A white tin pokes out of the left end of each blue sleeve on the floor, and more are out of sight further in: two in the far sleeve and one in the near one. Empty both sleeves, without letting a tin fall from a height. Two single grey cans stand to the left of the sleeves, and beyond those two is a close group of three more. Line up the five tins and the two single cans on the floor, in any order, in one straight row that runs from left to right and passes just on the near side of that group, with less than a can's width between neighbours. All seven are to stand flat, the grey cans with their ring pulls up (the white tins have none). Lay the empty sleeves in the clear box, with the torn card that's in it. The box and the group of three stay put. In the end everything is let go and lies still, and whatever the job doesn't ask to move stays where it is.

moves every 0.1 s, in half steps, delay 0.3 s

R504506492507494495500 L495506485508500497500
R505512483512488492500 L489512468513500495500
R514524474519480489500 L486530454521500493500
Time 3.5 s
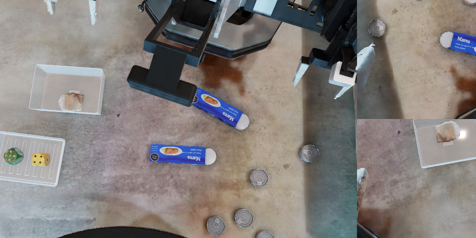C580 R430679349485578439403500524102 L585679301484582445405501530101

R523528464523472486500 L483542447523500492500
R524538466524472489500 L483554451523500494500
R534540463519470489500 L485558450521500495500
R523532475515480495500 L494544466514498493500
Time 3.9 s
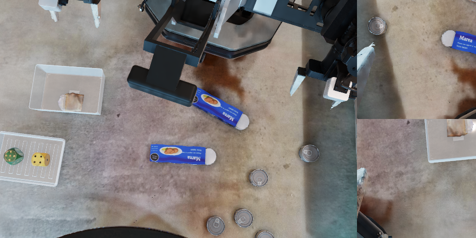C580 R432683346495584446401504514102 L583682294487587452405502530101

R531534474513478495500 L493546468511500494500
R544540468511472496500 L487554464508502499500
R542538475511476496500 L493552473512502498500
R541540479510478499500 L496550478509500497500
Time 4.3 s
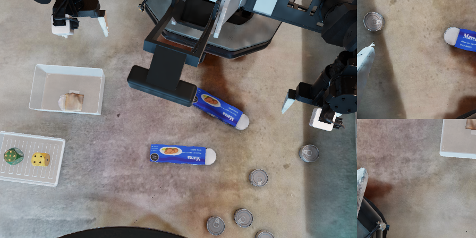C580 R437689341508590457400508498102 L581691285490592461404502529101

R544544476507476502500 L494548472
R553550477509474501500 L493556473504502501500
R555554483507474502500 L494556477506502500500
R555552481505476502500 L496554476
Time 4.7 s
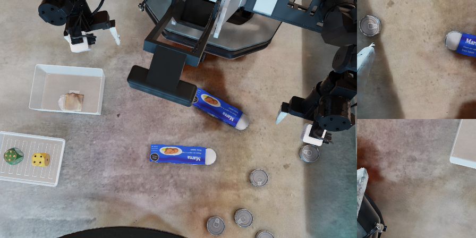C580 R444695337515592463402510484102 L579699280491593465404502529101

R556554484506478504500 L493554475
R537536491503486503500 L497538484
R537538491501486504500 L497536484502500499495
R544544487502484506500 L494542477500502500495
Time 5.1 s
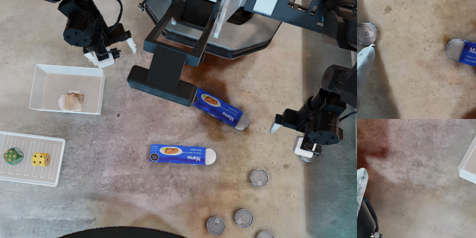C580 R455706332520593470406509466102 L578710274491594466404502529101

R557556493504480505500 L493554473
R538538495503488503500 L497538486
R536538494501490504500 L497536484
R542544487500486506500 L494542477
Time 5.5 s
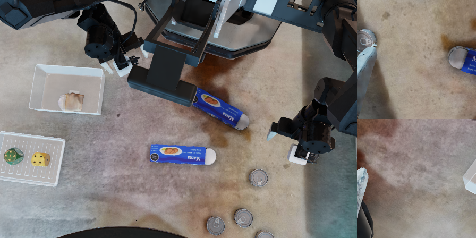C580 R462712330521594473410508458102 L577716270491594466404502529097

R554558490502482506500 L493554473503500501500
R536540494503488503500 L497538484
R535538492501490504500 L496536482
R543542485501488504500 L495544479
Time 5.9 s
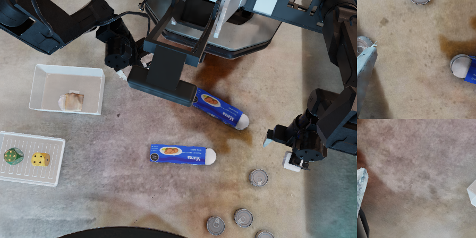C580 R472722328521595477415506447102 L577725266491594467404502530096

R555556489504484505500 L495556474
R538538493501490504500 L497538484
R537536491501490504500 L496536482503502501500
R544542487501488504500 L494542477
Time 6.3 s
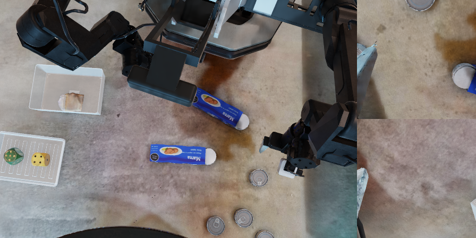C580 R480730326521596480420505440102 L576733262491594467404502530096

R555552483501486504500 L494554470
R538538493501490504500 L497538484
R537538491501490504500 L497536484
R546542486501488504500 L495542479
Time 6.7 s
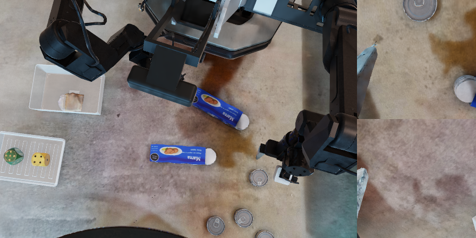C580 R489737324521596483426504433102 L575741257491594467405501530096

R557552482501486504500 L494554472
R537536491501490504500 L497538486
R537536489499490504495 L497536484
R543542485499488504495 L495542479
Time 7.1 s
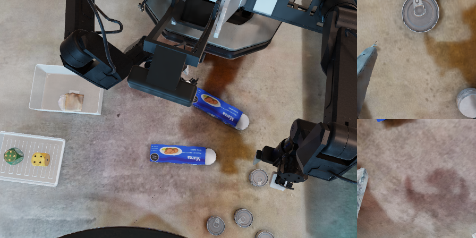C580 R496744323520597485430504428102 L574747253491594467405501530096

R558552484499486504500 L495554474
R538538493501490504500 L497538486
R536534494501492504500 L498532488
R535536490499490504500 L497530486
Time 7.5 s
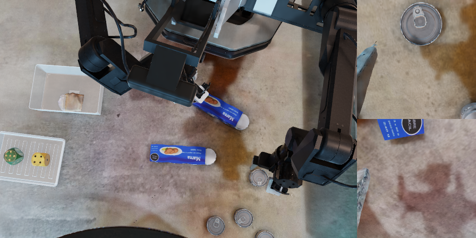C580 R506753320519597488438503422097 L573756249491594467405501530096

R540536486499492503500 L497532484
R531532498501492504500 L497528491
R523526498499494504500 L497522492
R518520496499496503500 L497518492
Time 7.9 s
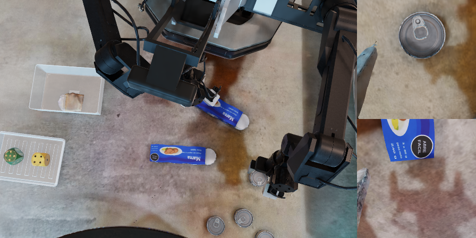C580 R513759318518598490443502418097 L573762246491594467405501530096

R515518499499496503500 L498518494
R512516498501496502500 L499516496
R510514499 L499514498501502502500
R510512499499496503500 L499512498
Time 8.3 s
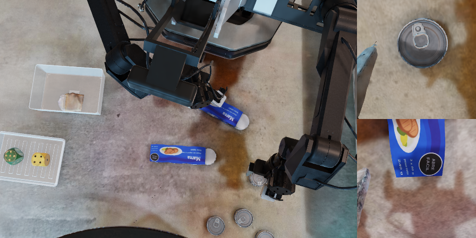C580 R518764318517598491447501415097 L572766244491594467405501530096

R510512499 L499512498
R511512500 L499512496
R504508501 L499508498
L500504500
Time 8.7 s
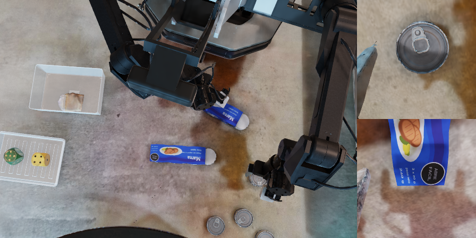C580 R520766318516598491449501414097 L572768243490594467405500530096

hold
hold
hold
hold
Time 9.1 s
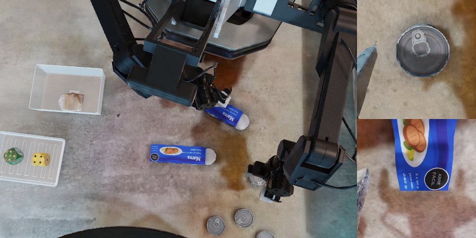C580 R521767318516598491450501414097 L572769242490594467405500530096

hold
R497520503498498494500 L504520501
R492540507494498489500 L508536499
R484558510495502491500 L510550503500500500493
R481564517498500494500 L508550504500500500493
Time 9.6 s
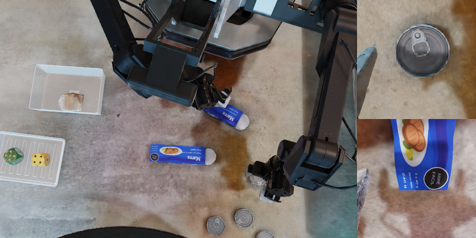C580 R521767318516598491450500414097 L572769243490594468405500530096

R489554512499500496492 L503544501500500500492
R495544504500502500492 L502538499
R499524496500502500460 L499520498500500500460
R501508496499500498460 L500506500500500500460
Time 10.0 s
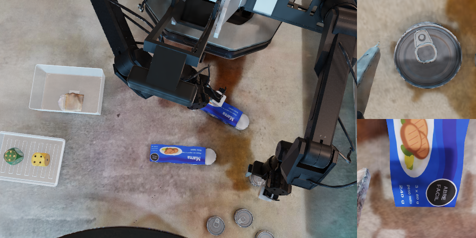C580 R520776319523597488451500413097 L573777243490594468405500531091

R499500498499500498460 L499500498500500500460
R500500500499500498460 L499498496498500501460
R500500500500500500460 L499498496498500501460
R501500497500500500460 L499498498500500500460
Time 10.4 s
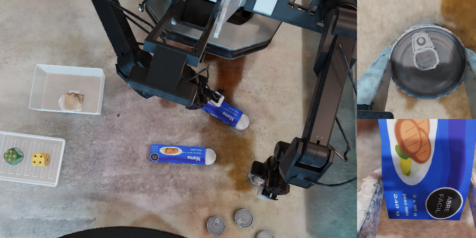C580 R520782320523597488451500413069 L574782243490594468405500531063

R496492495503496503490 L497480499
R492482490505492509490 L500464500
R488472485508486516490 L501444491
R488466483509484518490 L504434482
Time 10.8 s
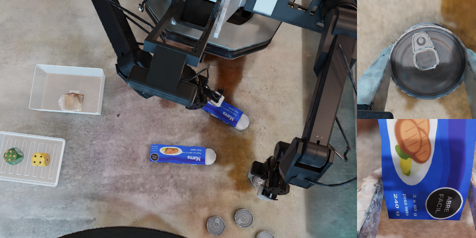C580 R520781320523597488451501413069 L574782243490594468405500531064

R488470485508486516490 L509442478
R490476484505490513490 L510456481
R497486491503496508490 L509478488
R499492496 L503490497
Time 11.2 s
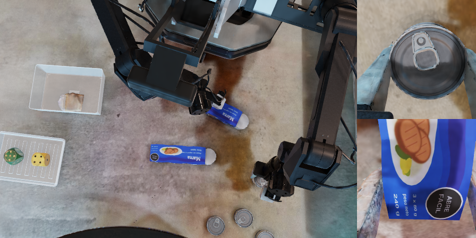C580 R518777317514599494458501409069 L574773242489594468405500531064

hold
hold
L499496496
L499496496
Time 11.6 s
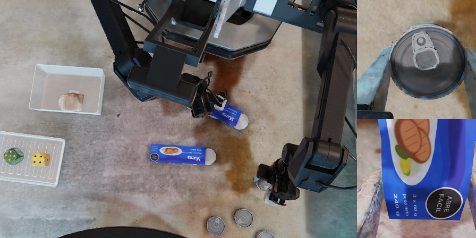C580 R517775316511599496461501408069 L576769240490594468405500530064

L499496496
L499498496
hold
hold
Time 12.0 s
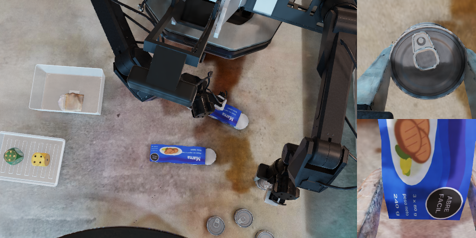C580 R517775316510599497462501408069 L576769240490594468405500530064

hold
R475496502501492502490 L517498481500502500490
R451492507501486504490 L535498462500506500490
R453480500504488511490 L554496443
R469476496506490517490 L558494435497504499490
R486474496506488517490 L554498443497506499490
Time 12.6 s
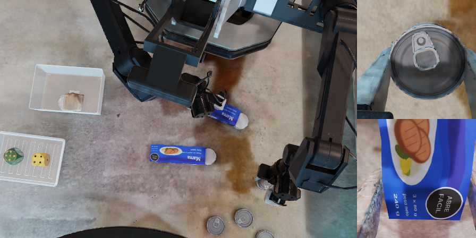C580 R515774316509600497465500406069 L577769240488595470405499532064

R504466492507490521490 L554504443497504499490
R513460489507494525490 L557510444499504498490
R521462486505494521490 L550510450
R528458488505496521490 L534532465499502498490
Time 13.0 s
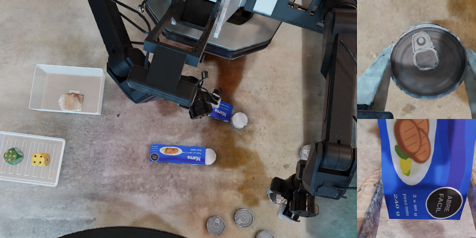C580 R508769316497600502472501404069 L586767228487594468407499536064

R530456487507498525490 L519556481
R526466491503498516490 L509546495
R502470499502500512490 L505544507
R481466507501500510490 L498540501
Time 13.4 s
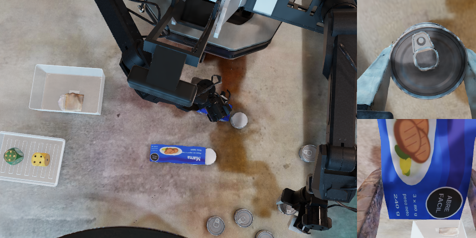C580 R510761314479598506475501403069 L595771219487594468408501538064

R463464511502498506490 L497534497
R457462509 L494526502
R453458510 L493516505500500500516
R453456510 L494508502500502500516
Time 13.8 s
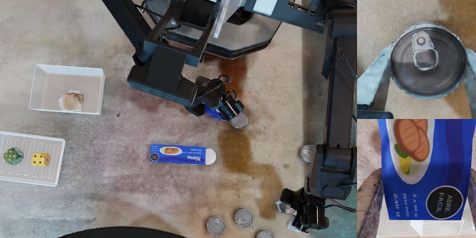C580 R510755314471596507475500403068 L597779219487594469408500538064

R445458513 L496478499500500500514
R438460516501500497490 L497452503
R428478517500498494490 L505438515498494501500
R420492513499498492490 L518442528498488501500
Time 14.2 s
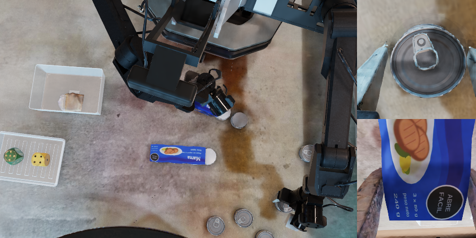C580 R500746316470595507476500403069 L596781219487594469408500539077

R416500515499500492490 L529454545502484499500
R418502514499500492490 L527478548504484499500
R418504514499498490490 L524496544504486499500
R416506515497498491490 L523504541502488499500
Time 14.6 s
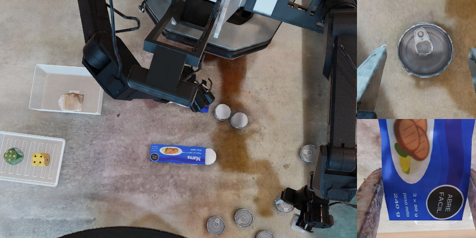C580 R488741318476597505478500402068 L597769221488593466406500535078

R441504512 L516504528502492499500
R443504512499502496490 L518504528502490499505
R438506511499498490490 L519502529500488500505
R415508513499498492490 L524504538502486499500
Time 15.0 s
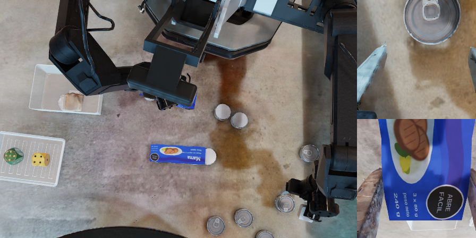C580 R474742320482598503481500402068 L601768229490594467404499527078

R438504509 L520504531502490499500
R442504510499502496490 L519504529501490497500
R438504509499498490490 L520506533501488497500
R414506515499498492490 L523508541502486499500
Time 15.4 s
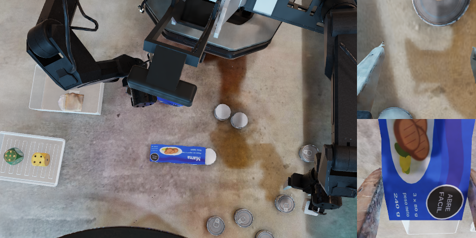C580 R463742321488599502483500401068 L604768234492594466402499521082

R439504507 L520508531502490499500
R441504508499502496490 L522508533504490499500
R438504509499498490490 L523506534502488499500
R412506516499500492490 L525506542501486497500
